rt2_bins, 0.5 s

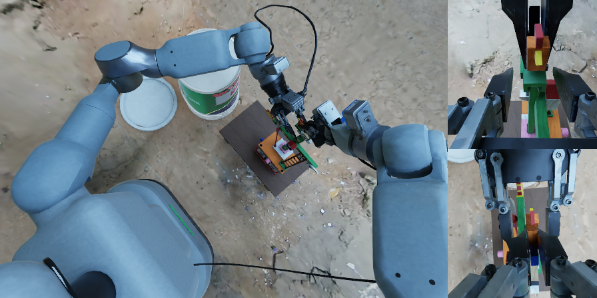R 550 -17 557, 1 48 -88, 100 -2 -1, 10. L 548 -32 516, -3 -89 -46, -100 3 0, 39. Camera 274 3 1205, 9 11 -99, 77 -64 0

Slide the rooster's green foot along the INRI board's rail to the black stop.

0 128 128 128 128 128 128 255 127 117 122 128 128 128 159
